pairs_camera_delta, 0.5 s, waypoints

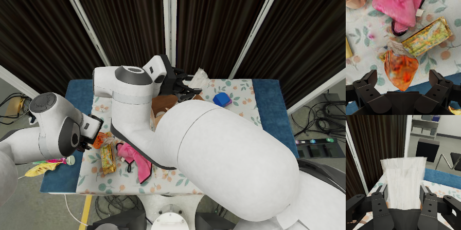R 75 -108 652, 85 -7 52, 31 86 -41, 48. L -336 95 788, 2 40 92, -29 88 -37, 85. Camera 880, -1 -39 -92

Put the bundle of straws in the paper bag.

R: position x=+6 y=-8 z=-16 rotation rx=+2.3 ry=+1.7 rz=+0.6 grip=-40 | L: position x=+1 y=+1 z=-1 rotation rx=+0.2 ry=-0.2 rz=-0.1
